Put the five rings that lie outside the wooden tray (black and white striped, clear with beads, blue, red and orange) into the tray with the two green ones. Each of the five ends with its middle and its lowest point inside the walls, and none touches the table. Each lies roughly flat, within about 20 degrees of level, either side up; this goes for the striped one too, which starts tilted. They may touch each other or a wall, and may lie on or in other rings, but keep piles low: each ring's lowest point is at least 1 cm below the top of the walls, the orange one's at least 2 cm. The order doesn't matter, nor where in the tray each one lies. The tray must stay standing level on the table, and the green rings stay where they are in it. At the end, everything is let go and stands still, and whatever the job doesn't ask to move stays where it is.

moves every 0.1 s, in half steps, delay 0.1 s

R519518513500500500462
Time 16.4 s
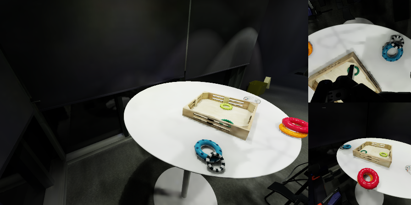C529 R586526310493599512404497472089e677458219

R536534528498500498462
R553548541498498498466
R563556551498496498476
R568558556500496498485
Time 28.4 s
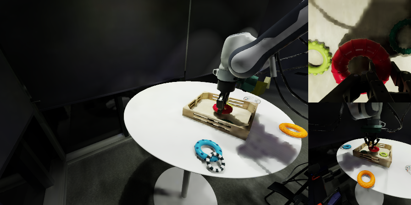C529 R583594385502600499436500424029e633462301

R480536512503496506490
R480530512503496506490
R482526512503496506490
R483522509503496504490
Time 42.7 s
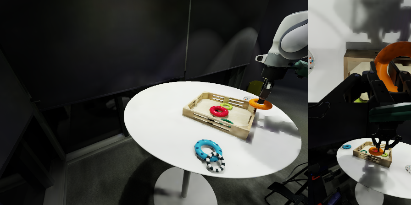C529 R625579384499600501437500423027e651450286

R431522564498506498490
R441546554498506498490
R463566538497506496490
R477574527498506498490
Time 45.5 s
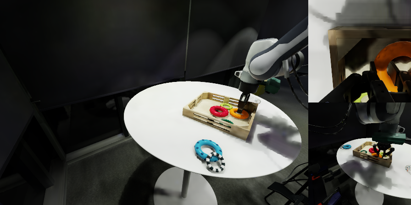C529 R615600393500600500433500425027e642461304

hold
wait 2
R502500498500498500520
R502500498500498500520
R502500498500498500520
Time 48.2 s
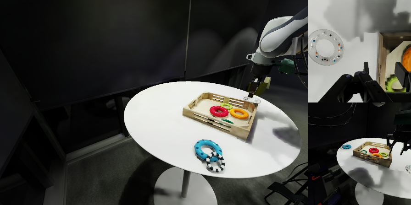C529 R632581405501600502432502427047e649458300

R534508548494504503500
R529510545494504503500
R524512540494502503500
R524510540494502503500
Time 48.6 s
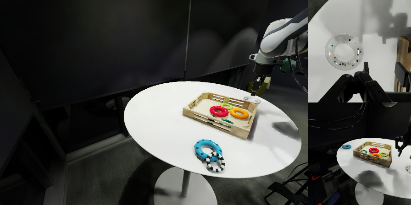C529 R640583411502600502431502428047e651461305

R516508531494502503500
R511512526495504505500
R504514522495504505500
R502516520495502505500
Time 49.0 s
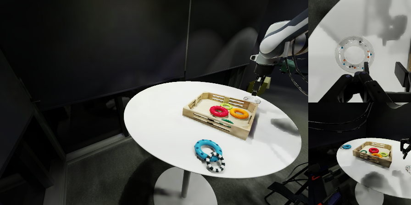C529 R644585415502600502431502428047e651463308

R502514520
R502514520
R500514518
R500514518
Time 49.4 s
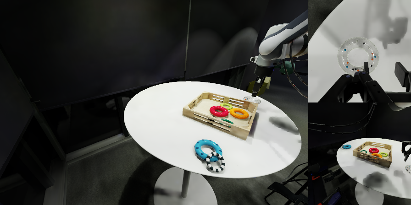C529 R646587416501600501431502428047e652465310

R497510517
R495506515
R492502514
R492500512
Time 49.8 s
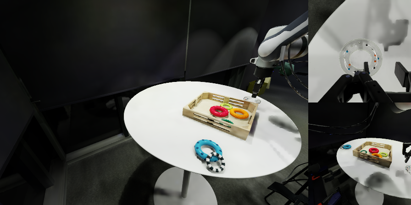C529 R647589417501600500431501428047e652466312

R492498512
R494498509
R497500505
hold
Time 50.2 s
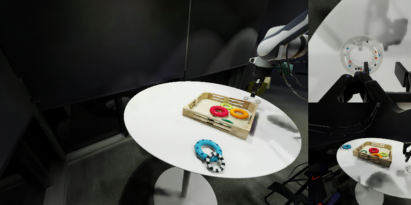C529 R646589419500600500430500428047e652467313

hold
hold
hold
hold
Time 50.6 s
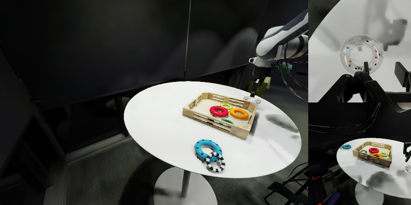C529 R646589419499600499430499428047e652467313

hold
R498510498
R496522501
R496536501
R496544501
R497544505
R496538509
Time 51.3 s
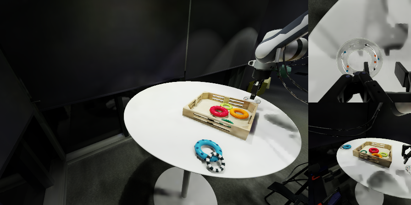C529 R646593417500600497430498428047e651469315

R496532511
R496526511506502499500
R496522511506502501500
R496522511506502501500
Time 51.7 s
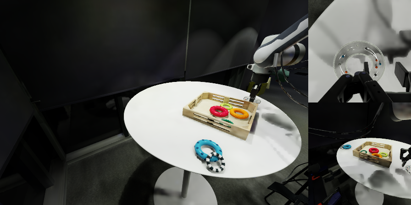C529 R646598417500600497430498428047e651471317

R496522511
R496516509
R496512509
R496506509
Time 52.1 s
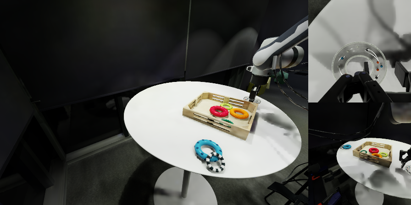C529 R646600417500600497430498429047e651472318

R496502509
R496502509
R496502509
R495502507
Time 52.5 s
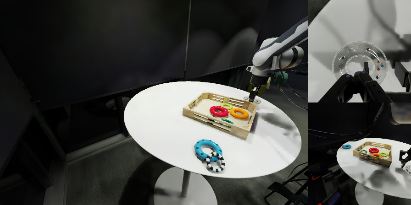C529 R646601418500600498430499429047e651472318

R496504503
R496502499
R497502496
R497500496
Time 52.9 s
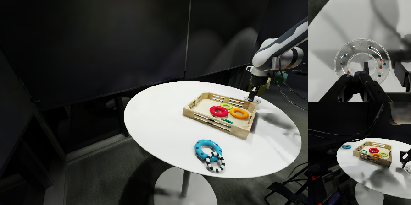C529 R646601419500600500430500429047e651472318

R497500496
R499500496
R499500496
R501500496
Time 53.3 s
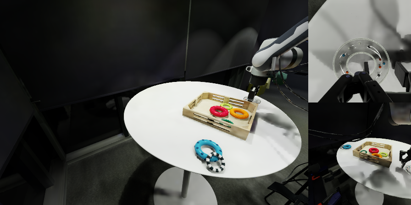C529 R646601419500600500430500429047e651472318

hold
hold
hold
R502496500
R500496500
R500496498
R500496498
R500496500
R502496500
R502496500
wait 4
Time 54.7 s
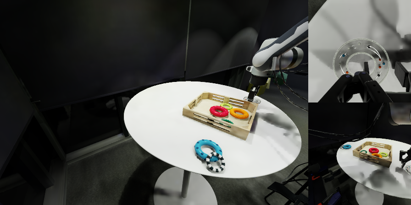C529 R646601419499600500429500429047e651472318

hold
R502500498500500498460
R502500498500500498460
R502500498500500498460
R500500498500500498466
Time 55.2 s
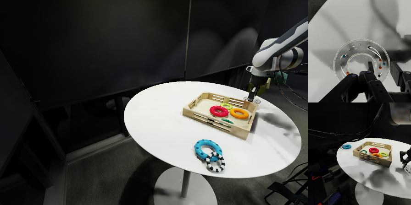C529 R646601419499600500429500429031e651472318

R500500498500500498473
R500500500500500500473
R500500500500500500473
hold
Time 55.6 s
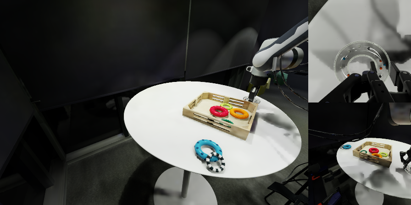C529 R646601419500600500430500429027e651472318

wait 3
R492470500
R485442499
R464422495
R445414490
R426426488
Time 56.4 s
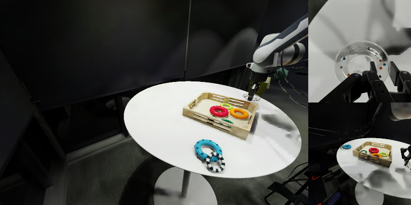C529 R643594419500600501430500429027e650469315

R416442486
R409464485
R408478487
R408488489
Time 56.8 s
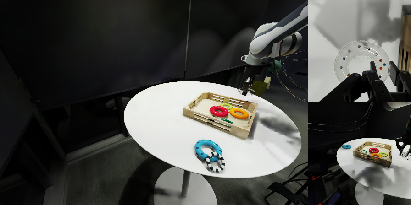C529 R630585417499600501430500429027e647465311

R409492493
R407492496
R406492500
R405492502
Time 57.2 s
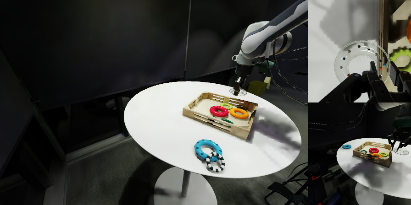C529 R616584415499600501430500429027e643465310

R405496504
R403498507
R404502511
R402506511
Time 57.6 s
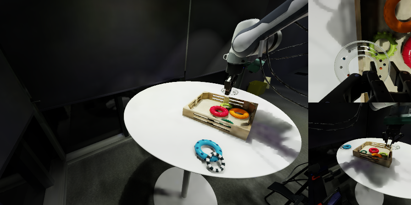C529 R602581412499600501430500429027e639465309

R401508513
R403518513
R405528513
R421546513
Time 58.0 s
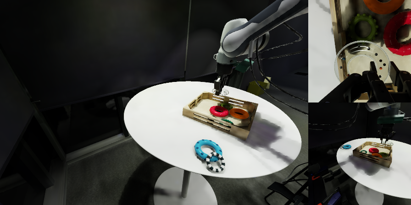C529 R588581411499600501430500429027e634468310

R438560514
R458568516
R472568522
R480552524
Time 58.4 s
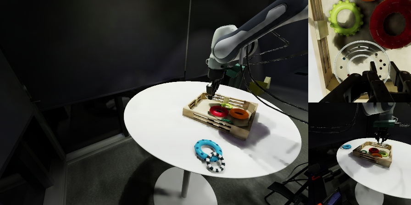C529 R579587409500600499430500429027e630472312

R485546525
R487542525
R488536523
R488536523
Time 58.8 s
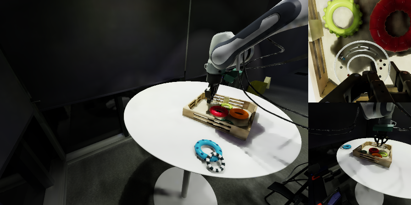C529 R579593409500600499430499429027e629475314

R488534523
R490534522
R490528522
R490528522
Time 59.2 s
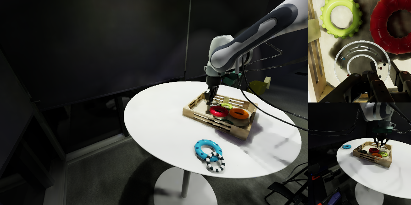C529 R579596409500600499430499429027e628476315

R490530520
R490530520
R490526520
R492522520
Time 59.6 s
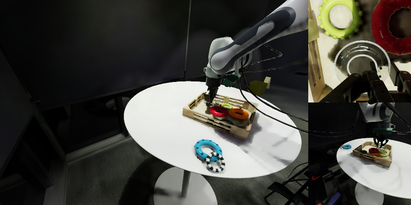C529 R579598409500600499430499429027e628477316

R492518520
R490516520
R490514520
R490514520
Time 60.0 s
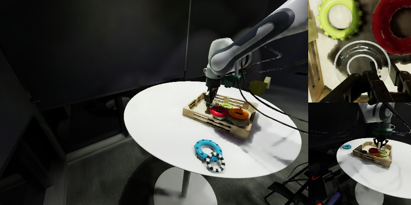C529 R579598409500600499430499429027e628477316

R492514520
R495512515
R496508509
R499502504
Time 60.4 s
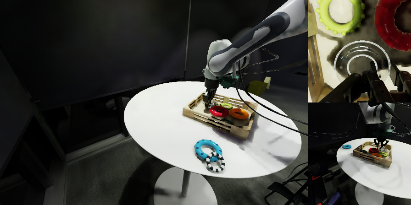C529 R578600412500600500430500429027e627479317

hold
R502502498
R503502495
R503502495
R503502495498498500520
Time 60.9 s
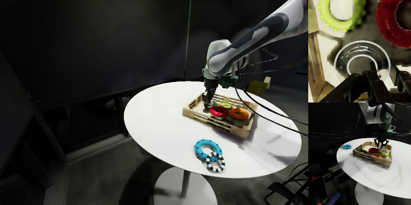C529 R577600412500600500430500429027e627480318

R503502495498498500520
R503502495498498500520
R502500498498498500513
R500494498
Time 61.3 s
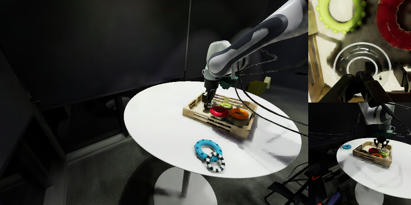C529 R578601412500600500430500429047e627480318

R500490500
R498490500
R500492500
R500492498
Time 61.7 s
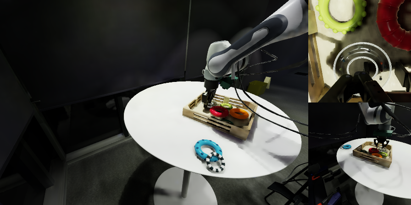C529 R577601412500600500430500429048e627480318

R501494496
R501496496
R503496495
R500460488
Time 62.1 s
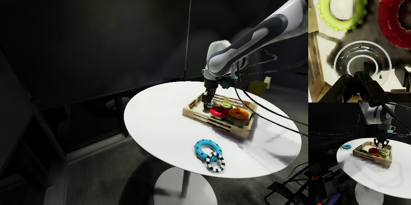C529 R577601412500600500430499428048e627480318

R498426482
R491408463504508501535
R487404443511512504535
R486428419513518504532
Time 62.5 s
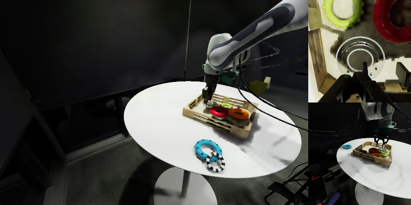C529 R576590411498600501430500429060e629475313

R485450401515522505522
R485474393517522505513
R487488391520524506500
R491498392520524506500
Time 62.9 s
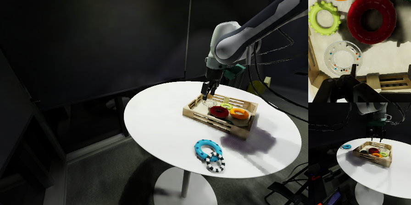C529 R571583400497600506425501434082e630466305

R493502393520524506500
R496504395520524508500
R494504397520524508500
R494502397520524508500
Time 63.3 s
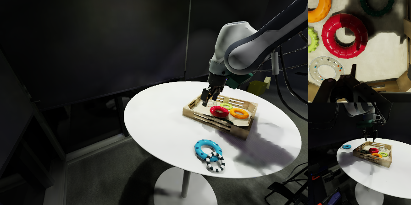C529 R568584386495599514419504442082e631459295

R493500400518524511500
R491500400518524511500
R491498400518524511500
R489498400519524513500
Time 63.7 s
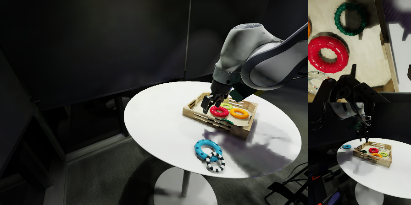C529 R564585372495597523414507450082e632455287

R486498399517524513500
R484498399517524515500
R484498399515524515500
R484500399515524515500
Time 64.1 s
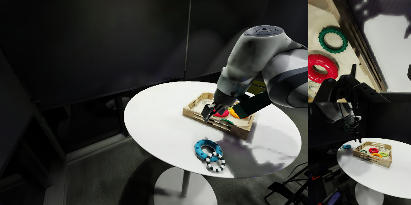C529 R561586357495594534409509461082e632452280

R482500400513524516500
R482500400513522516500
R482500400513522514500
R485500401513524512500
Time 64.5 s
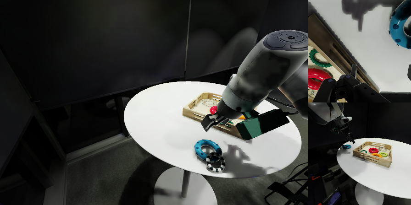C529 R557586345494591541405508469082e633451275

R487500401513524512500
R484500399514522511500
R484502399514522511500
R493500424510516508500
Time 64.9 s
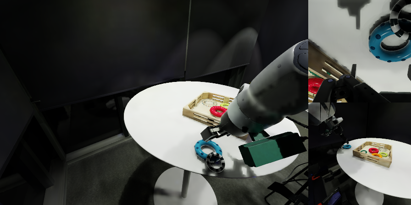C529 R554587332495587548402506479082e632450271

R494502430508516509500
R496502440506514509500
R497504442506514509500
R500504449505510507500
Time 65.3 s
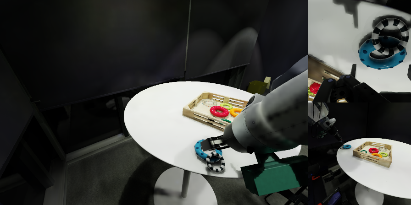C529 R551587323496585553401504486082e631450267

R501506455505510505500
R500510459503508506500
R501512463503508504500
R499514465503508504500
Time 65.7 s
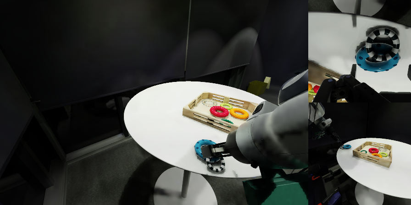C529 R550587318496583556401502490082e631450266

R500516467501506504500
R500518467501506504500
R498520470501506504500
R499520472500506502500
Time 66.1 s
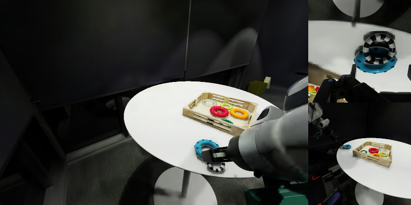C529 R549587314496582558400501492082e630450265

R499518476
R498516482
R499514486
R500514488
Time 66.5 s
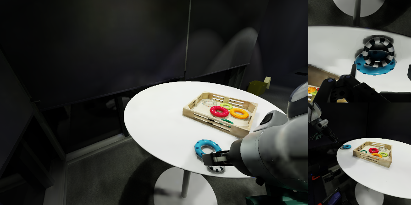C529 R549588313497581559400501493082e630450264

R500514488
R500514488
R498514488
R498510492
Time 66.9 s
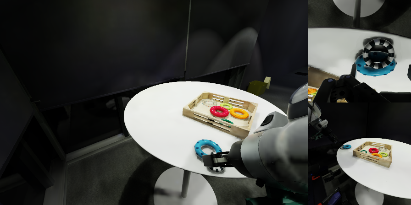C529 R549589312497581558400501494082e629450264

R499506496
hold
hold
hold
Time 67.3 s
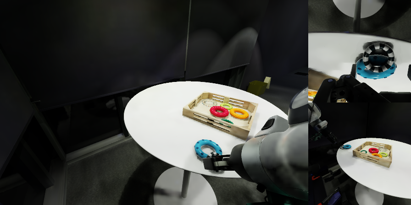C529 R550590311497581558400501494082e628450264

hold
hold
hold
hold
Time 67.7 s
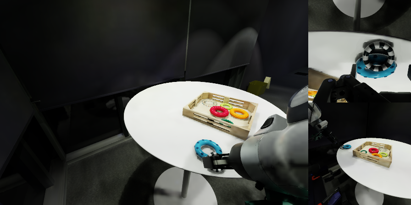C529 R549590312498581558400501495082e628450264

hold
hold
hold
hold
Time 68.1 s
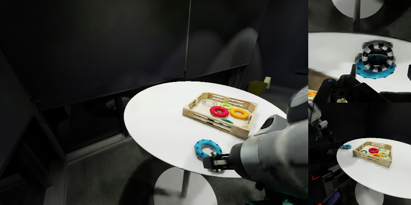C529 R549590311497581558400500495082e628450264

R498508502
R499514506
R497526515
R496530521
R493532526
R493530526
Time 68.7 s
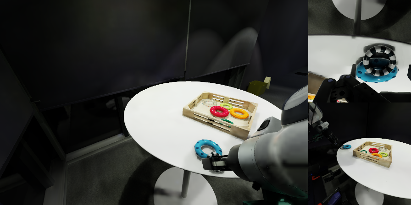C529 R550593312498582557400501495082e626451265

R492526524
R492522520
R492520520
R492518520
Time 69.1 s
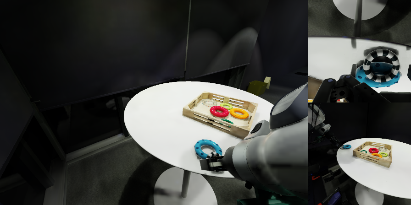C529 R550596314499582557400502495082e623453266

R494518520
R495512517
R494508513
R494504511
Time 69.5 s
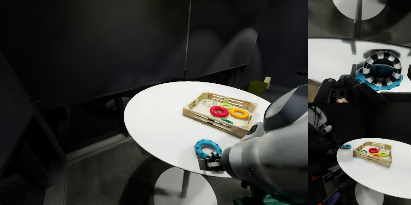C529 R549598316499582557400502495082e621454267

R494502509
R496502509
R496502509
R497502507
